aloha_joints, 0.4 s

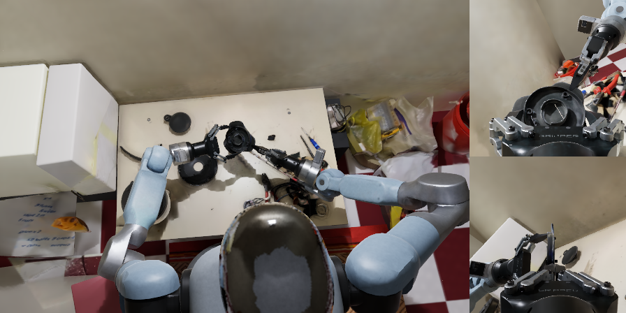R joints -10 38 -75 87 113 24 -32, 466 -46 171, 56 82 -14, 46 -44 -77, 2. L joints 40 -65 -4 -68 -4 -34 54, 499 7 168, 25 -95 -19, -87 -13 -47, 96. Camera 23 41 1329, 33 -1 -94, -8 -100 -2
[0.704, -1.130, -0.071, -1.190, -0.077, -0.586, 0.951, 0.92, -0.182, 0.671, -1.314, 1.521, 1.964, 0.412, -0.551, 0.02]

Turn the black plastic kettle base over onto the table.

[0.704, -1.130, -0.071, -1.190, -0.077, -0.586, 0.950, 1.00, -0.182, 0.671, -1.315, 1.524, 1.964, 0.406, -0.551, 0.00]
